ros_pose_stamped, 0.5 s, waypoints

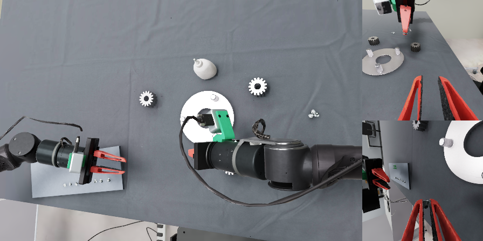R 278 3 107, 6 82 -57, 8 -57 -82, 8. L 242 187 108, -15 -95 -28, -99 14 3, 20. Camera 298 -197 703, 8 36 -93, 3 -93 -36
right_pose: {position: {x: 0.2778, y: 0.0035, z: 0.1069}, orientation: {x: -0.885, y: -0.021, z: -0.046, w: 0.463}}
right_gripper: {position: 0.0082}
left_pose: {position: {x: 0.2424, y: 0.1867, z: 0.1079}, orientation: {x: 0.531, y: -0.599, z: 0.382, w: 0.462}}
left_gripper: {position: 0.0196}

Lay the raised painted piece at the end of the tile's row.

right_pose: {position: {x: 0.2507, y: 0.0654, z: 0.1095}, orientation: {x: -0.829, y: -0.003, z: 0.000, w: 0.560}}
right_gripper: {position: 0.0000}
left_pose: {position: {x: 0.2517, y: 0.1086, z: 0.1166}, orientation: {x: 0.535, y: -0.533, z: 0.461, w: 0.465}}
left_gripper: {position: 0.0202}
